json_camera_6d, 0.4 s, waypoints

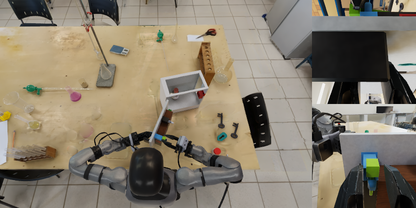R 44 172 807, -92 -35 18, 39 -82 41, 25. L -30 154 833, 95 -29 13, 1 44 90, 22. Camera 1024, -1 -44 -90
{"right": {"position": [0.044, 0.172, 0.807], "rotation": [-0.002, -0.448, -0.894, 0.395, -0.822, 0.411], "gripper": 0.025}, "left": {"position": [-0.030, 0.154, 0.833], "rotation": [0.322, 0.848, -0.421, 0.009, 0.442, 0.897], "gripper": 0.022}}

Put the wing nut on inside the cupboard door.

{"right": {"position": [0.175, 0.214, 0.857], "rotation": [-0.159, -0.707, -0.689, 0.495, -0.661, 0.564], "gripper": 0.042}, "left": {"position": [-0.030, 0.154, 0.833], "rotation": [0.322, 0.848, -0.421, 0.008, 0.442, 0.897], "gripper": 0.010}}
